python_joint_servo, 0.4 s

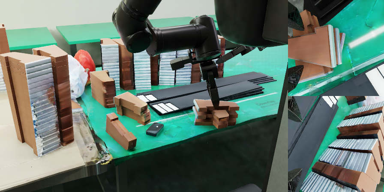R joints 4 -69 38 -119 -55 9 -14, 406 -216 169, 70 39 -60, 49 -87 0, 92. L joints -35 23 -88 -112 149 -58 67, 210 -49 74, -13 -21 -97, 87 -49 -1, 72. Camera -537 591 524, 83 -38 -40, -42 -91 -1
right.servo_j([0.065, -1.209, 0.665, -2.074, -0.955, 0.153, -0.239])
right.gripper.move(0.092)
left.servo_j([-0.617, 0.399, -1.538, -1.949, 2.593, -1.004, 1.165])
left.gripper.move(0.072)

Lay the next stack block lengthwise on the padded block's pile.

left.servo_j([-0.710, 0.458, -1.570, -2.039, 2.567, -0.998, 1.267])
